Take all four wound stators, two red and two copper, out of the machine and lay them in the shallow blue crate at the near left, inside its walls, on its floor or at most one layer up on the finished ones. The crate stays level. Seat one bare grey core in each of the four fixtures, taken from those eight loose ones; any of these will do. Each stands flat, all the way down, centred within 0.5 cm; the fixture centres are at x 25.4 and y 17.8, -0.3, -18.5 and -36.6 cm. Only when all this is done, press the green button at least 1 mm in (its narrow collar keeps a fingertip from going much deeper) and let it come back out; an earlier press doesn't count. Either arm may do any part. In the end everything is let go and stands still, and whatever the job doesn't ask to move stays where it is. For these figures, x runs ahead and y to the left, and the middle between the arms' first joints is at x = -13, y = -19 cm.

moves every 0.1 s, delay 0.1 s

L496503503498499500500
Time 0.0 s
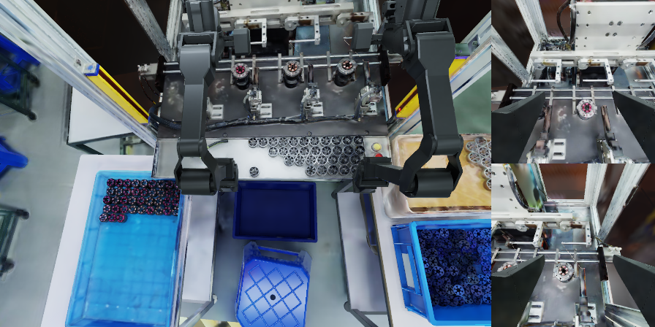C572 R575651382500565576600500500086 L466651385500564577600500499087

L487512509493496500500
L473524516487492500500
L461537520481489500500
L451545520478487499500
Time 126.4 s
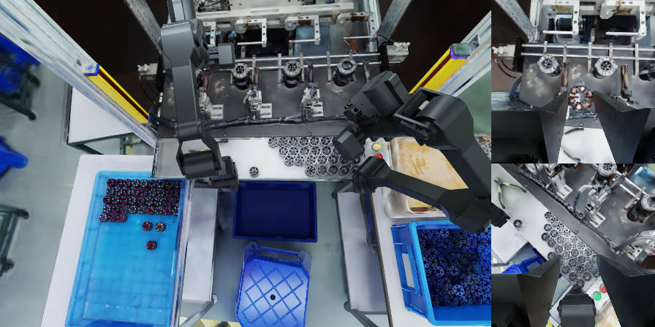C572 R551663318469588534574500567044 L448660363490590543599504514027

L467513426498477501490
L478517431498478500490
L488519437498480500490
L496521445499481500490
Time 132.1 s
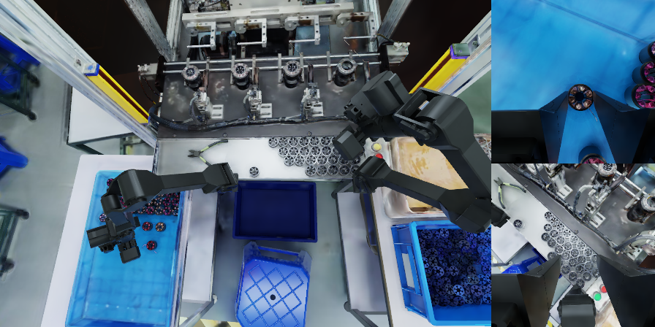C572 R551663318468588534574500567044 L361746247456587478458501591027

L501501501500500500517
L500500500500500500517
hold
hold
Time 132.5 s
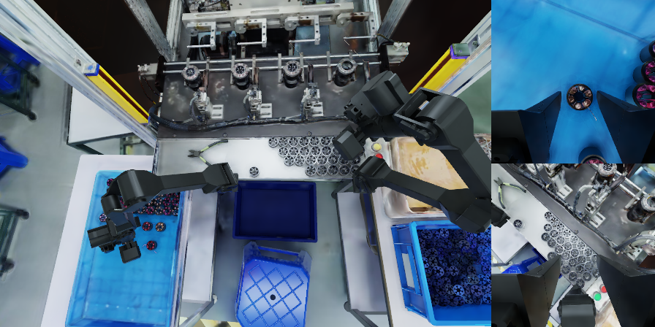C572 R551663318468588534574500567044 L360747247456587478458501591045

hold
L501494501
L501489501
L500485500
L499485499
L500489499
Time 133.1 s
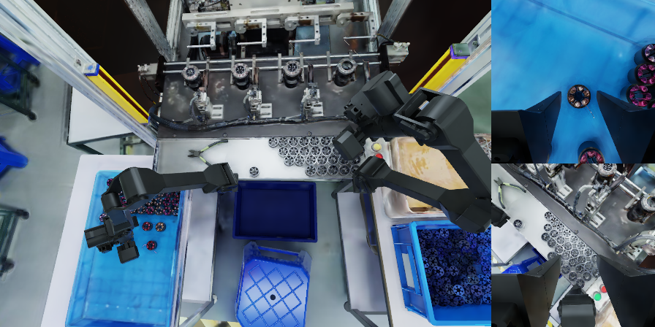C572 R551663318468588534574500567044 L361742247456587479458501591045

L500489500
L500487500
L500485499
L500485499
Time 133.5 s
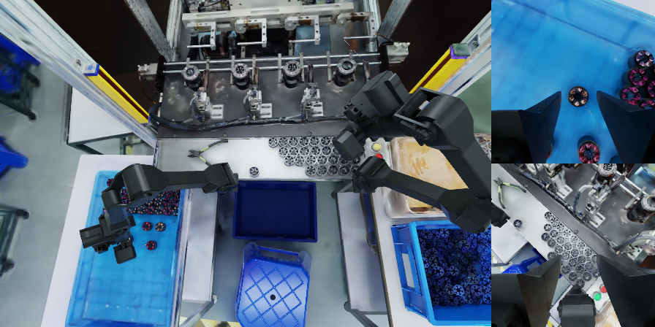C572 R551663318468588534574500567044 L361737247456587479458501591045

L500490500
L499495500
hold
hold
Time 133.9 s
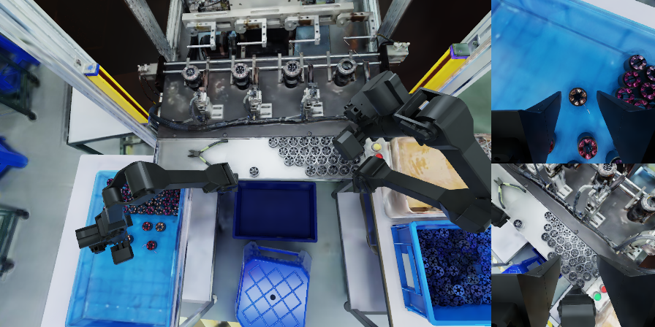C572 R551663318468588534574500567044 L360734247456587479458501591045

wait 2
R497500502499499500500
R487502507499495500500
R472505512499490499500
R456511515498485497500
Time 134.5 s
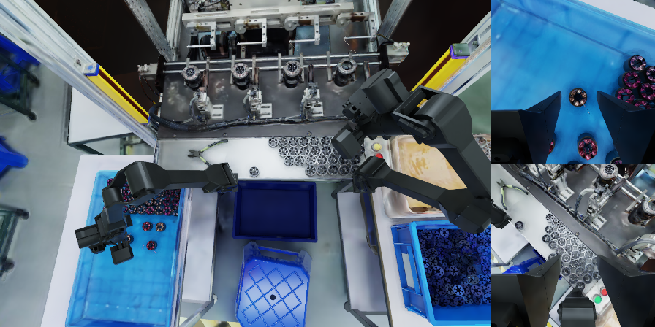C572 R546663320466588532569500572044 L360734247456587479458501591045

R445516514498481496500
R436524510498478496500
R429533503498476496500
R426540494498475496500
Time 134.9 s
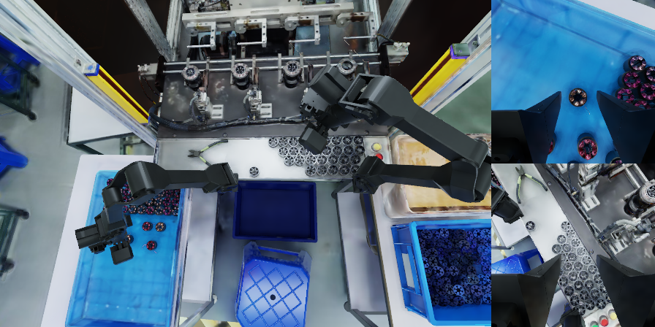C572 R521673324465592519546500589044 L360734247456587479458501591045

R429547484498475495500
R434551475498475495500
R444552469499477496500
R455550466499479496500
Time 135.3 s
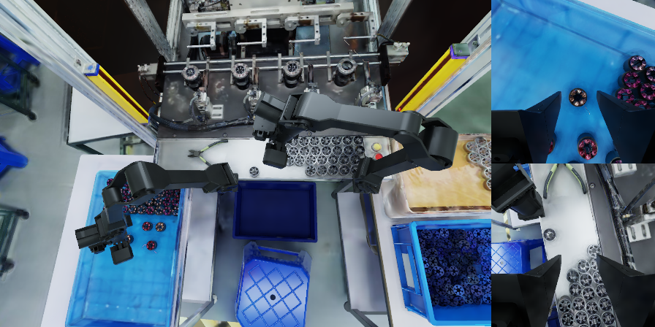C572 R495693315467594504513500599044 L360734247456587479458501591045

R466544468499483497500
R477534475499487498500
R487521484500492499500
R495508494
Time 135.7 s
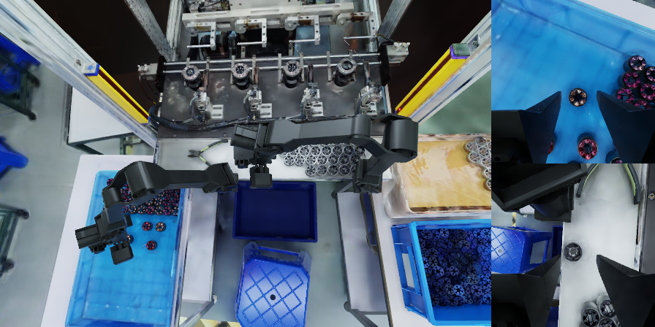C572 R485707305470595497494501600044 L360734247456587479458501591045

R500502499
hold
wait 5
R499507499
R499512499
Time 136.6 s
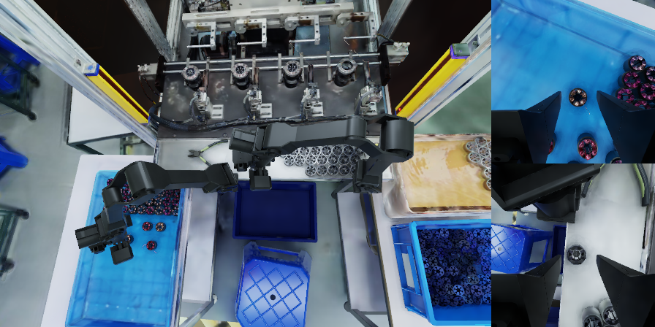C572 R485708305470595497494501600044 L360734247456587479458501591045

R499515499
R499515499
R499512499
R499511500
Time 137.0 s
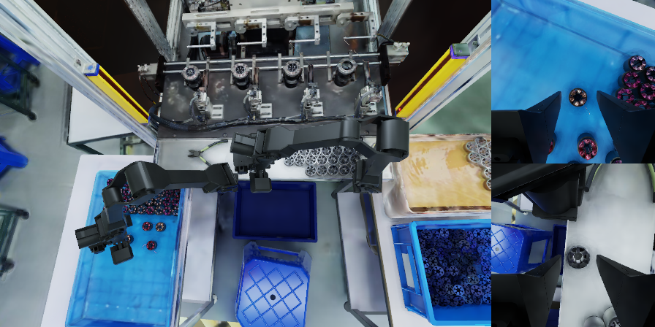C572 R485714304470595497493501600044 L360734247456587479458501591045

R500511500
R500507500
R500505500
R499505501
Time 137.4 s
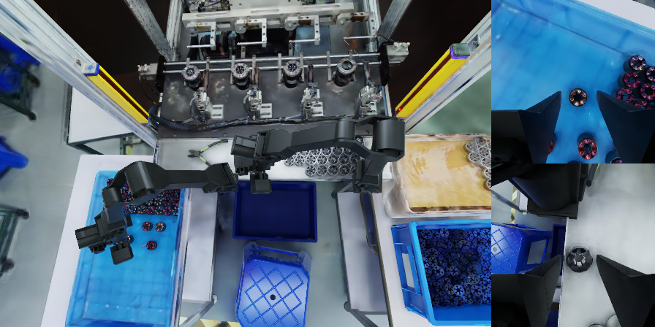C572 R485716304470595497493501600044 L360734247456587479458501591045

R500505500499501499460
R500502501500501499460
R500500500500500500467
R500500500500500500469
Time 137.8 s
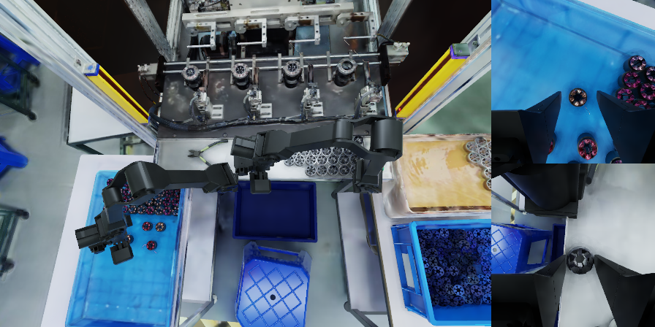C572 R485718304470595497494502600031 L360734247456587479458501591045

R500501501500500500469
R500500500500500500469
R500495500
R500488500
R500484500
R499484501
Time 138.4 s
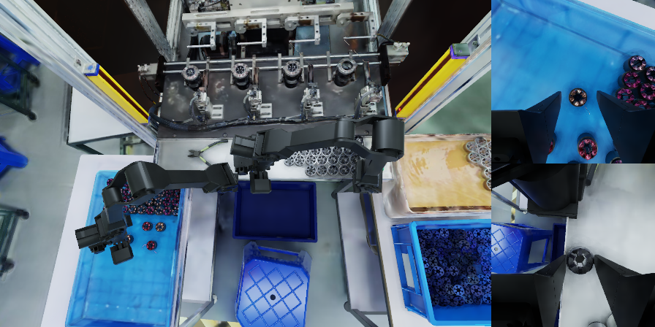C572 R485714304471596497494502600031 L360734247456587479458501591045

R499484501
R499488500
R499494500
hold
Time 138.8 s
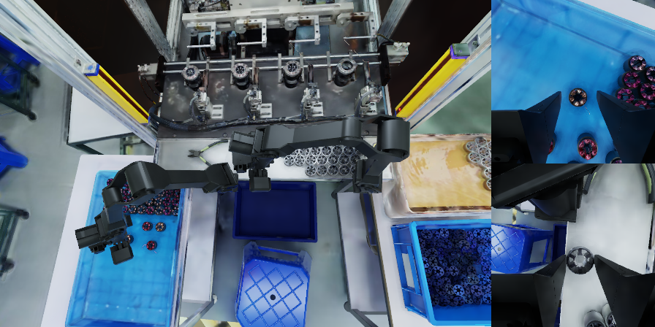C572 R485710304471596497494502600031 L360734247456587479458501591045

hold
hold
R500496505501502502490
R502487521501507505490
R506474541503514509490
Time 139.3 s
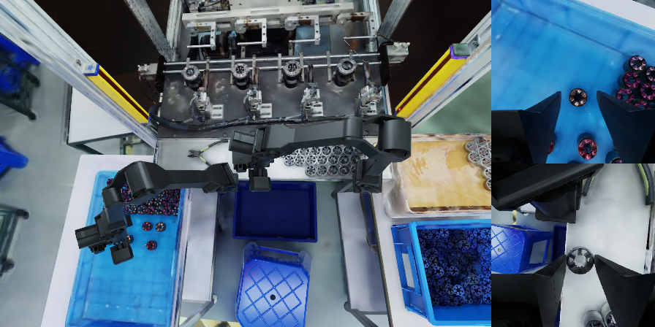C572 R485708307468595498497501600031 L360734247456587479458501591045

R512462559505521512490
R523453570506525515490
R535448575508528516490
R545446572509530516490
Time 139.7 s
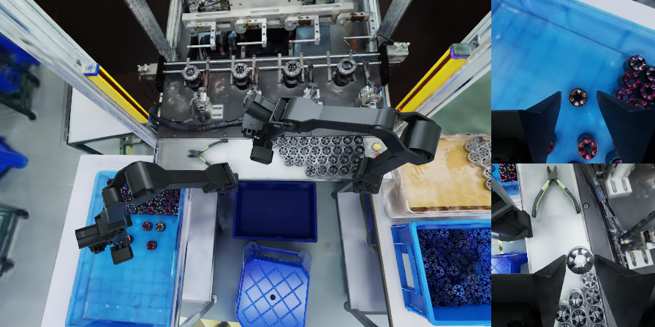C572 R492690334453586519531496595031 L360734247456587479458501591045

R553447564510529515490
R556452554511527514490
R553459540510523512490
R543469526508518508490
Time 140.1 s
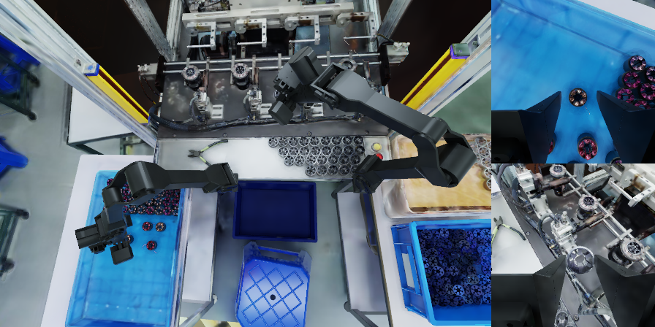C572 R513671357451571550565492576031 L360734247456587479458501591045

R527482514505511505490
R511493506502505502490
R502499501
hold
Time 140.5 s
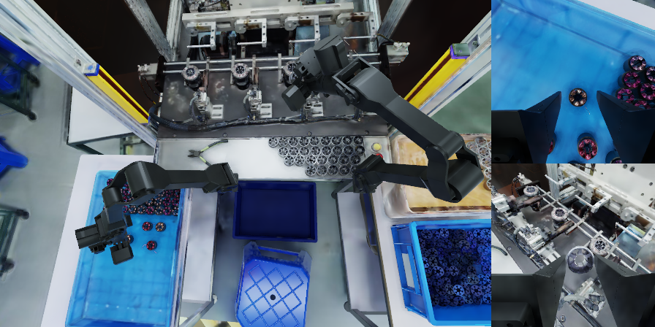C572 R519666360453567558573492568031 L360734247456587479458501591045

hold
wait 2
R505503505498502499490
R519510519493509496490
R538519535486519494490
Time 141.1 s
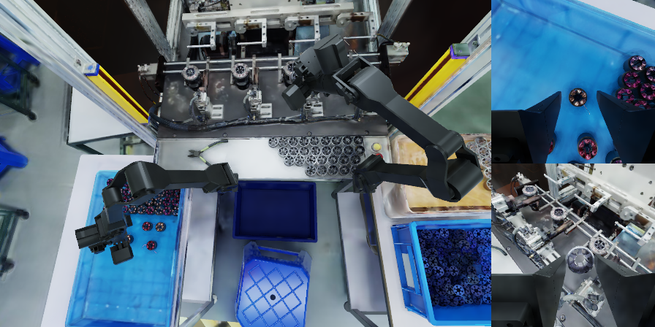C572 R522667363457570557576493565031 L360734247456587479458501591045

R557527544481526492490
R570532543477530493490
R577532536476531494490
R575530525477529496490
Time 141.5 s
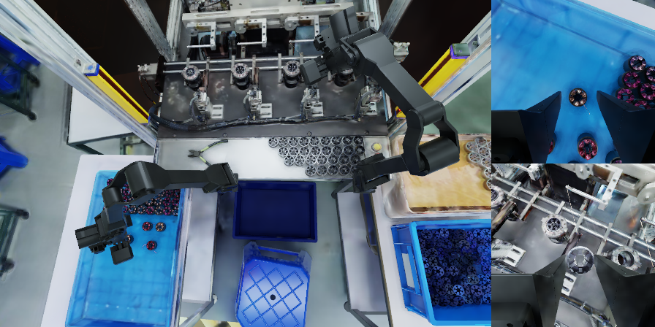C572 R548679380486589544595499532031 L360734247456587479458501591045

R564525515481525498490
R540516507488516500490
R516506502495506500490
R503501500
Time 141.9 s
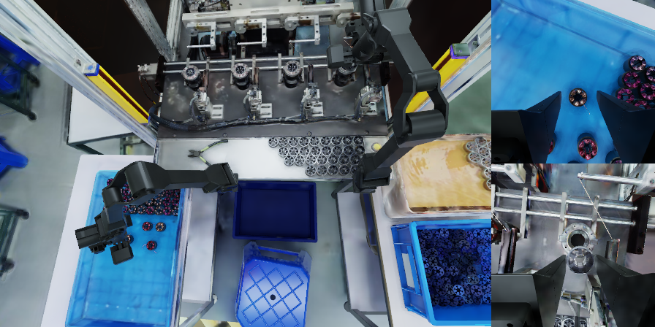C572 R566686383497596529600500507031 L360734247456587479458501591045

hold
hold
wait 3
R499502506
R498505511
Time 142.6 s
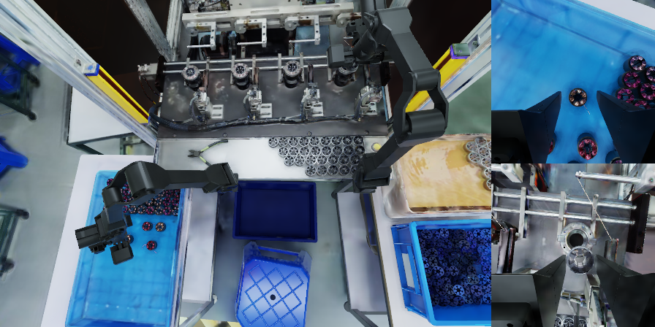C572 R566686384497596529600500508031 L360734247456587479458501591045

R498506514
R498506514
R499503508
R500505505
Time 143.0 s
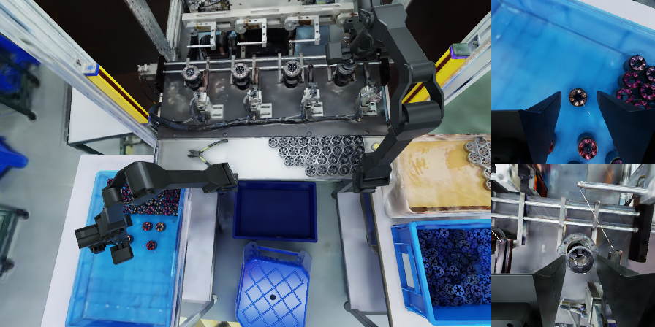C572 R565689389497596529600500508031 L360734247456587479458501591045

R500509506
R500510504
R499508501
R500506500
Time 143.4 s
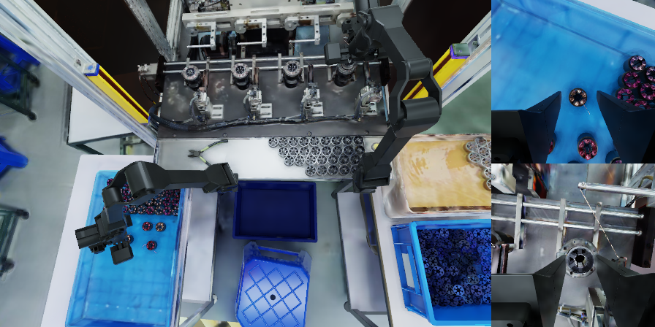C572 R565692390497596529600500508031 L360734247456587479458501591045

R500507500
R501507500
R500507500
R500506500
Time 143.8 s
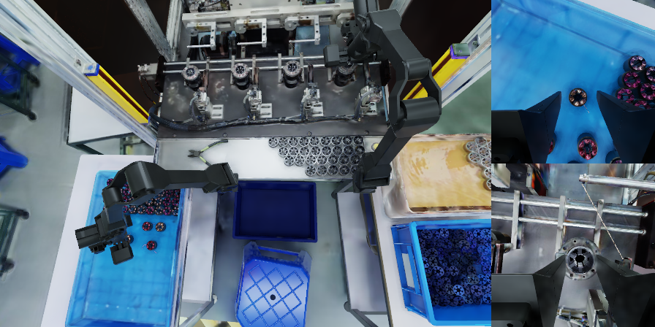C572 R565694390497596529600500508031 L360734247456587479458501591045

R500506500
R500504500500500500514
R500502500500500500513
R500501500500500500512
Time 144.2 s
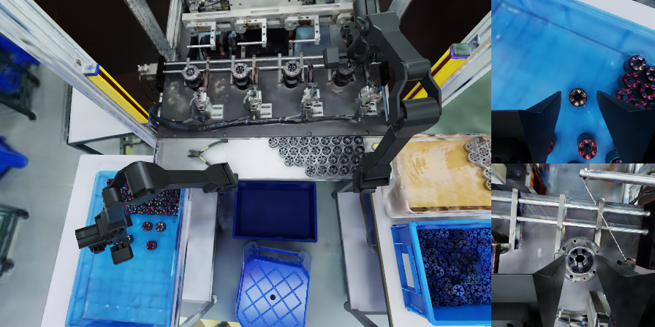C572 R565695390497595530600501509044 L360734247456587479458501591045

hold
R501502499
hold
hold
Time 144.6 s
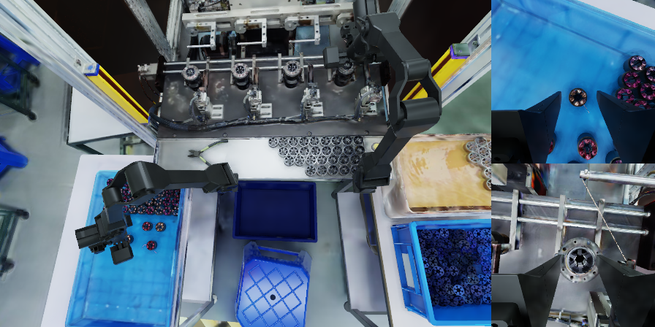C572 R565695390497595530600500508043 L360734247456587479458501591045

hold
R500495500
R500489500
R500484501
R500483500
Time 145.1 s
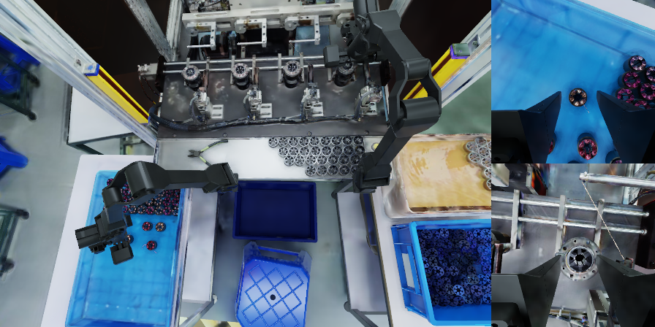C572 R565693390497596529600500508043 L360734247456587479458501591045

R500483500
R500483501
R500482501
R500488500
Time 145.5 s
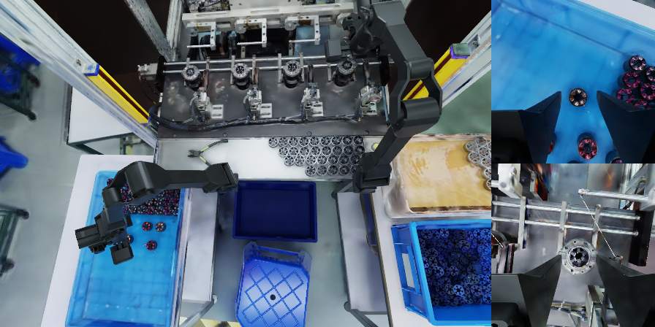C572 R565686390497596529600500508043 L360734247456587479458501591045

R500495500
hold
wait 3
R499498498
R497492490
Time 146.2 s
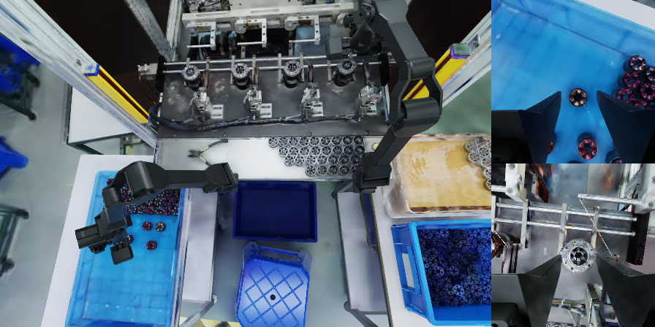C572 R565685390497596529600500508043 L360734247456587479458501591045

R495485480501498500500
R492479470502497501500
R492476461503496501500
R491475452503495501500
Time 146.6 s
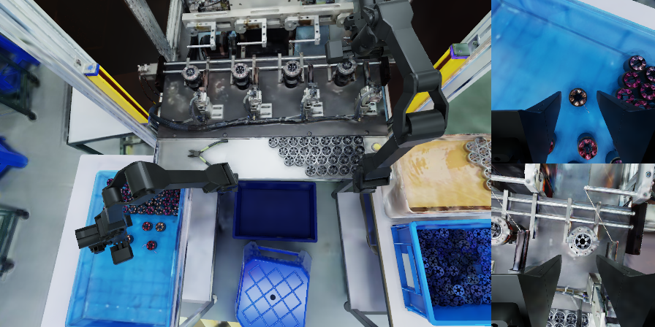C572 R562677379495595532599501512043 L360734247456587479458501591045

R492477445503494501500
R494480441504494501500
R496485438504494502500
R499490437504494502500
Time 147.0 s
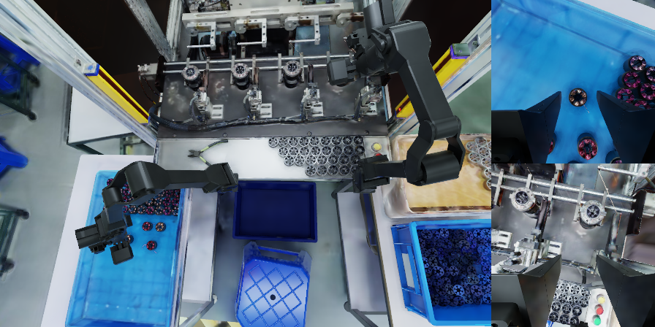C572 R560668356491593537598502520043 L360734247456587479458501591045

R501496438503494502500
R503501442503494501500
R505505447503494501500
R506509454503495502500
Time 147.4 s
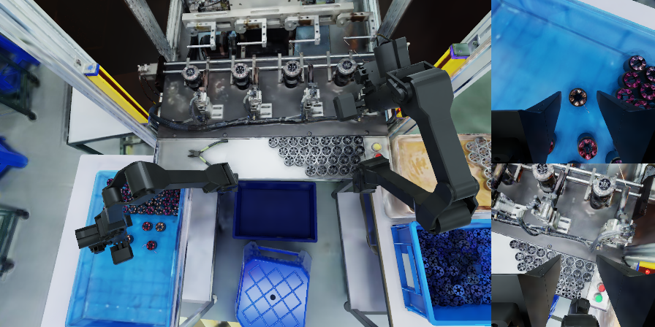C572 R561667332485591540596503529043 L360734247456587479458501591045

R506511462503496502500
R505510469502496501500
R504508478501497501500
R503506488
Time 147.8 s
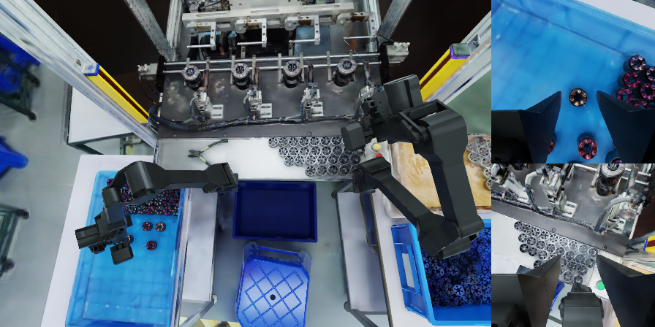C572 R563671319481588543594504533043 L360734247456587479458501591045

R501503495
hold
hold
hold
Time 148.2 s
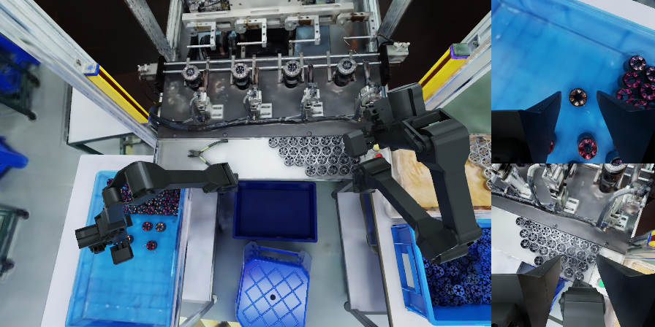C572 R563671318480588543594505534043 L360734247456587479458501591045

hold
R500501501
R503503502499503499500
R507507503497508499500
R511511504495512499500
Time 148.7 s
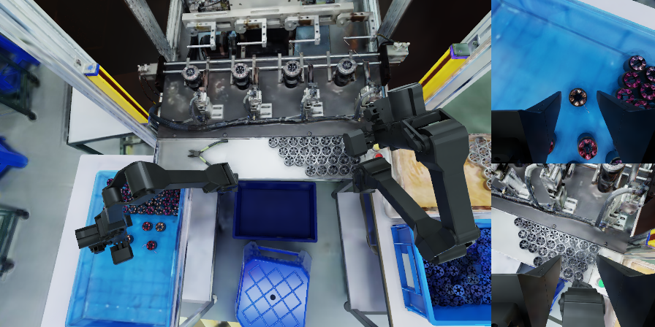C572 R565672319483589542595504530043 L360734247456587479458501591045

R515515505494516499500
R517517504492518499500
R520520502491521499500
R523521500490524500500
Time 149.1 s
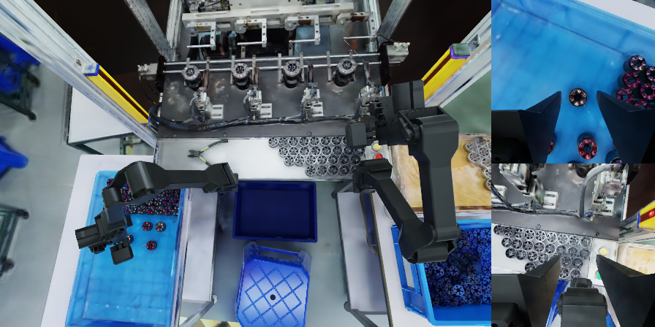C572 R571679320494593536600504505043 L360734247456587479458501591045

R524523497489525501500
R524523494489526503500
R523524490490526504500
R521523487490527505500
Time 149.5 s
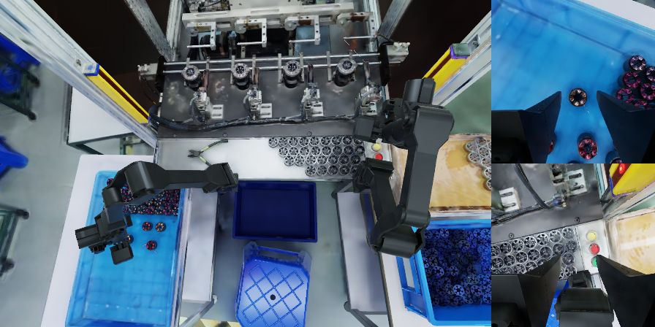C572 R581688318502597522594505467043 L360734247456587479458501591045

R518523484490526506500
R515522483491525506500
R512520483492524506500
R508518483493523507500
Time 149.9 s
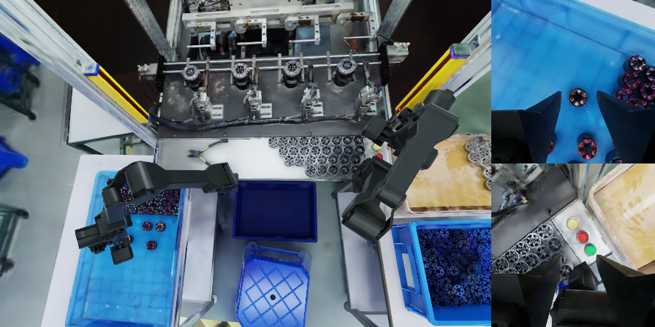C572 R587696312500600509577506436043 L360734247456587479458501591045

R505516484495521507500
R503513486496517506500
R501511489497514505500
R500508492498510504500
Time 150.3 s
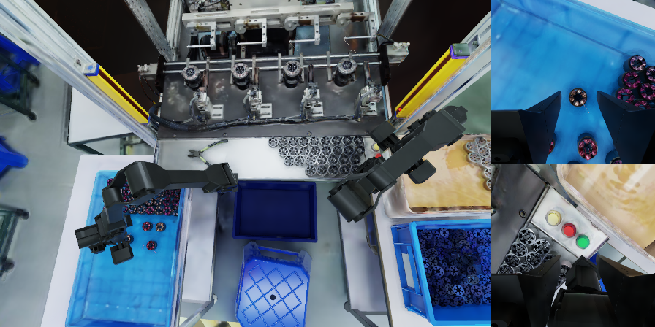C572 R589702307494600504557507418043 L360734247456587479458501591045

R499505495498506503500
R500502498
hold
hold
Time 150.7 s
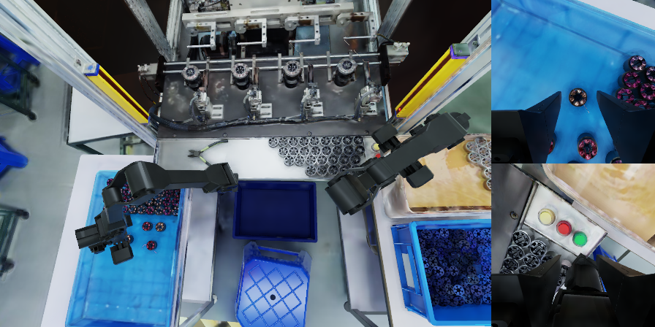C572 R589703306491600503553507415043 L360734247456587479458501591045

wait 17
R502503499499501501500
R506511496496503506500
R508520490494505512500
R507526486494506516500
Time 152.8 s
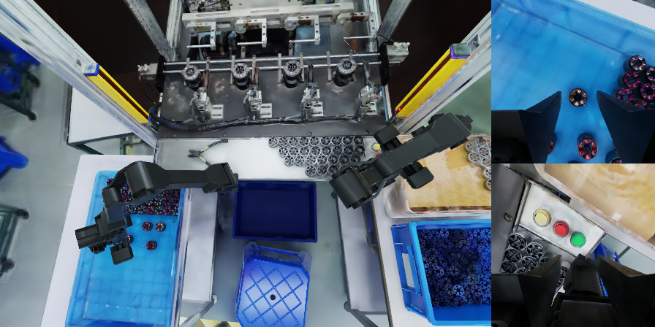C572 R590707304483598499548508413043 L360734247456587479458501591045

R504525486496506516500
R500518490497504511500
R500508496499501505500
R499501499
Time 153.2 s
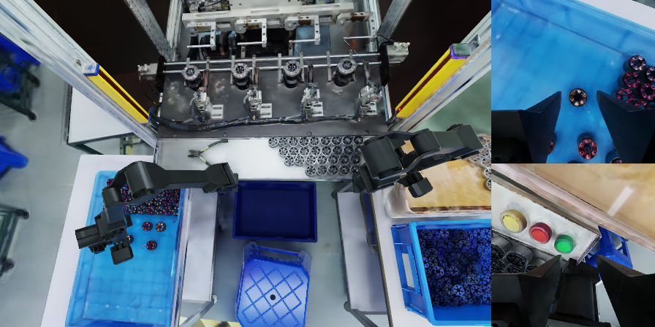C572 R591714300467594496542511410043 L360734247456587479458501591045

hold
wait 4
R500503500
R500505500
R500506499
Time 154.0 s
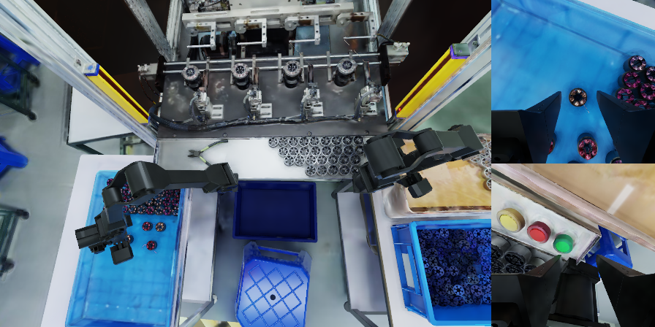C572 R591715300466594496542511410043 L360734247456587479458501591045

R499505498
R499504499
R500503499
R500503500
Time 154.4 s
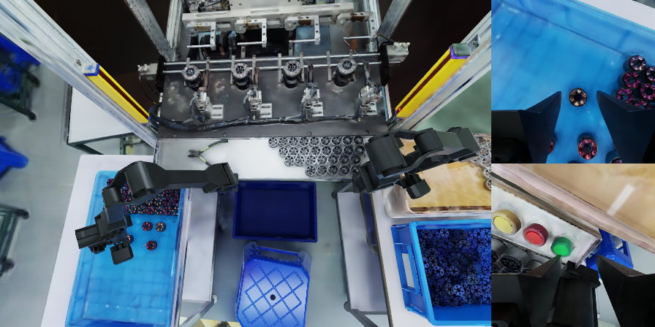C572 R591717300467594496542511410043 L360734247456587479458501591045

R500504500
R500504500
R500504500
R500504499
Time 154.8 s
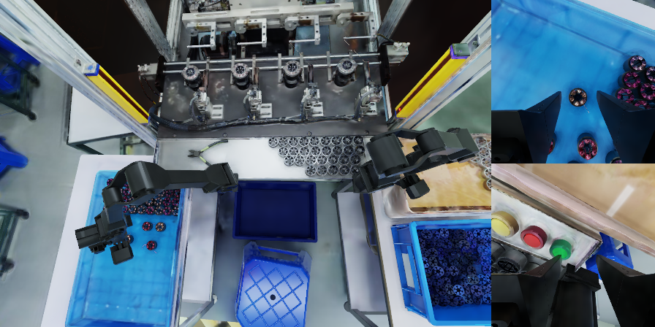C572 R591718300467594496542511410043 L360734247456587479458501591045

R499504499
R499504500
R500504500
R499504500
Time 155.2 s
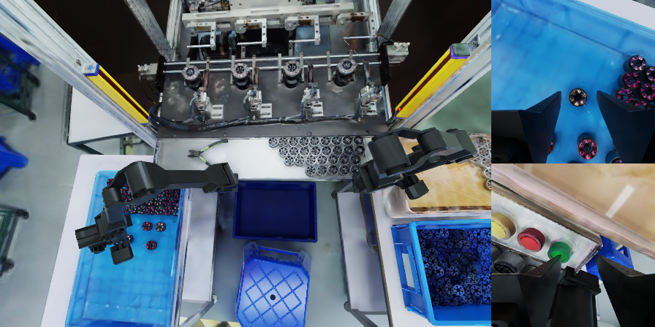C572 R591720300467594496542511410043 L360734247456587479458501591045

R499502499
hold
R498501500
R498501500
hold
R499501499
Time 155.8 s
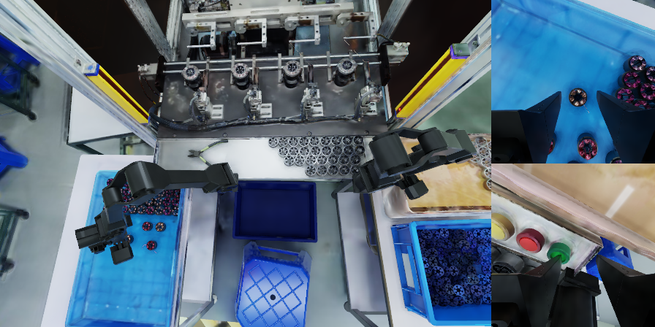C572 R591720300467594496542511410043 L360734247456587479458501591045

R499501499
hold
R498501500
hold
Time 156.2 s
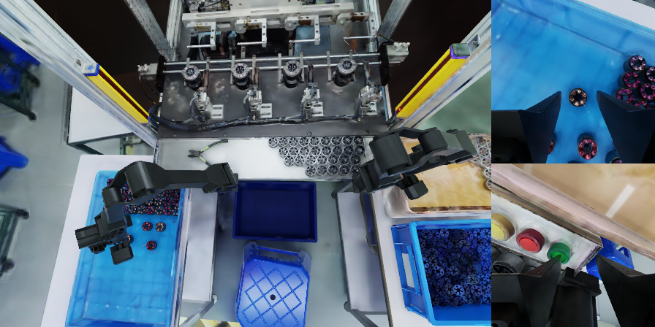C572 R591720300467594496542511410043 L360734247456587479458501591045

R498501500
R498501499
R498501499
R499501499
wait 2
R499495500
R498489500
R500485500
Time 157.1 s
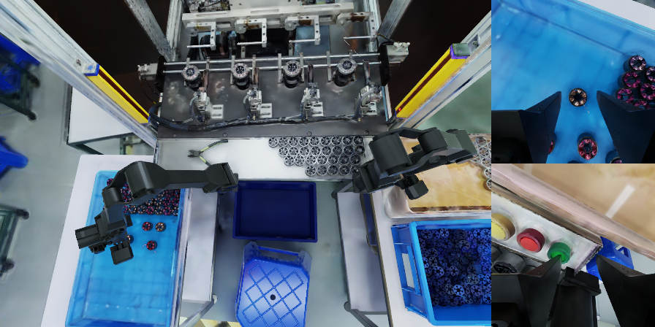C572 R591718300466594496542512410043 L360734247456587479458501591045

R500485499
R500485500
R500485500
R500485500
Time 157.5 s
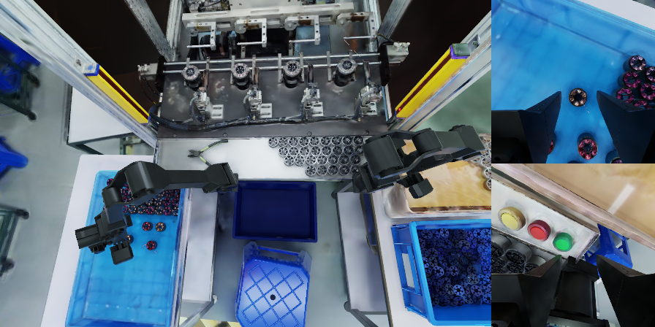C572 R591712300466594496542512410043 L360734247456587479458501591045

R500489500
R500495500
hold
hold
